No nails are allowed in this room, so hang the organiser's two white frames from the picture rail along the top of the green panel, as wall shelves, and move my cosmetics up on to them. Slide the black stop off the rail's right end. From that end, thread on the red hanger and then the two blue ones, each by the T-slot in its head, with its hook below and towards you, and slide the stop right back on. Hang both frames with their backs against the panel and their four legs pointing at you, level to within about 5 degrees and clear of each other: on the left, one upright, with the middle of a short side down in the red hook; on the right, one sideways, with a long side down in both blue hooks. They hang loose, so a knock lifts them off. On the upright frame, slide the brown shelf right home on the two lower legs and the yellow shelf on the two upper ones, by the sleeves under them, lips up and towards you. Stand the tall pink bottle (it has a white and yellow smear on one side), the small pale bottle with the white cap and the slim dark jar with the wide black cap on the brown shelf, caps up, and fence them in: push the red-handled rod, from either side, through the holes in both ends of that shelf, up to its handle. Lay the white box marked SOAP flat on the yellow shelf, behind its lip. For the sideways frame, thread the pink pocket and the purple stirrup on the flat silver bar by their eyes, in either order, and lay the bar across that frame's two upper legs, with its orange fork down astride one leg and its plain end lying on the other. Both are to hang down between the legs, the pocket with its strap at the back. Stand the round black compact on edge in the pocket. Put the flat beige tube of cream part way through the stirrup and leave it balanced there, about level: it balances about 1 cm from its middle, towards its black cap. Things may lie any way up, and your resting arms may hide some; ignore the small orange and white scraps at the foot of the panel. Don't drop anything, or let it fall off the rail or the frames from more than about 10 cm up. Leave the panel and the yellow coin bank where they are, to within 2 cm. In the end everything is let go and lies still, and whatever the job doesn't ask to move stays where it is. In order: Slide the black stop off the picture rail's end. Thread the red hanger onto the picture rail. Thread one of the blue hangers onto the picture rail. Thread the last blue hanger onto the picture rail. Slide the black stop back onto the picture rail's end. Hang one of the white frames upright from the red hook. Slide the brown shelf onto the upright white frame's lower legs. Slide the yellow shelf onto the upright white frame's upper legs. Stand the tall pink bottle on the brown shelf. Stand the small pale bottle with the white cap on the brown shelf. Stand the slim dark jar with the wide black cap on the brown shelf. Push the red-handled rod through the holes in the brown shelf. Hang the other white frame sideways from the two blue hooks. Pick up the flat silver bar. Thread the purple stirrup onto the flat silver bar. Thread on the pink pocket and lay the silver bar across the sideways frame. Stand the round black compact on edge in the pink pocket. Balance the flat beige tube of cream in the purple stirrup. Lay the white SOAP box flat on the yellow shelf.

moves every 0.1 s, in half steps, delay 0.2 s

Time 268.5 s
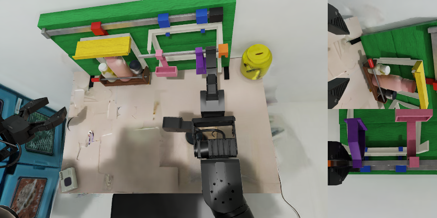C568 R502632336504499600500400499010e525628189 L370664319538556573588501453085e344618188

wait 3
R501502506
R502502512
R501504522
R500504530e517506536
R501504538e520506544
